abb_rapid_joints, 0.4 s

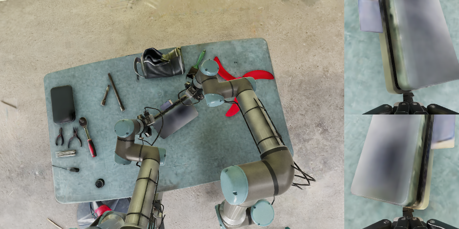R joints 91 -58 85 -108 -77 55, 626 -71 79, -16 22 -96, 81 58 0, 0. L joints 71 -79 122 -142 -102 -126, 504 187 77, 7 -25 -96, -96 -27 0, 0. Camera 390 76 1233, 13 -2 -99, -17 -99 0
T_ROB_R: MoveAbsJ [91.4,-58.0,85.0,-108.0,-77.3,55.1], vmax, fine, tool0;
T_ROB_R: g_MoveTo 0.3;
T_ROB_L: MoveAbsJ [71.2,-79.0,122.0,-141.6,-102.5,-125.6], vmax, fine, tool0;
T_ROB_L: g_MoveTo 0.0;

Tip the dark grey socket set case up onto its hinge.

T_ROB_R: MoveAbsJ [91.3,-59.6,86.0,-107.2,-77.0,54.7], vmax, fine, tool0;
T_ROB_R: g_MoveTo 0.4;
T_ROB_L: MoveAbsJ [70.2,-80.7,122.3,-141.0,-102.7,-126.2], vmax, fine, tool0;
